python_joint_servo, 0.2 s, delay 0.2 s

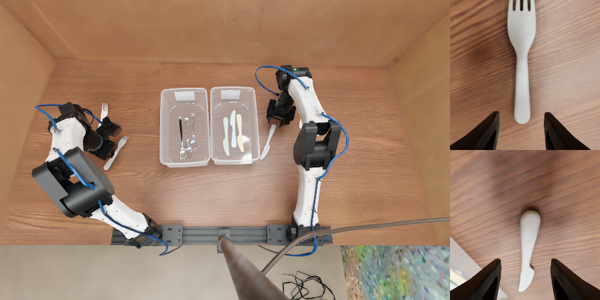R joints 6 140 124 -84 -4 23, 427 -201 64, -19 5 -98, -31 -95 1, 44. L joints 33 111 78 -58 -2 58, 291 444 65, -3 1 -100, -42 -91 0, 38. Camera 26 37 899, 32 -4 -95, 0 -100 4
right.servo_j([0.105, 2.439, 2.158, -1.471, -0.074, 0.398])
right.gripper.move(0.044)
left.servo_j([0.581, 1.942, 1.366, -1.012, -0.031, 1.012])
left.gripper.move(0.038)

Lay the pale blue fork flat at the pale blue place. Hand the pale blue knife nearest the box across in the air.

right.servo_j([0.091, 2.439, 2.180, -1.475, -0.075, 0.410])
right.gripper.move(0.045)
left.servo_j([0.588, 1.939, 1.357, -1.012, -0.014, 1.026])
left.gripper.move(0.039)
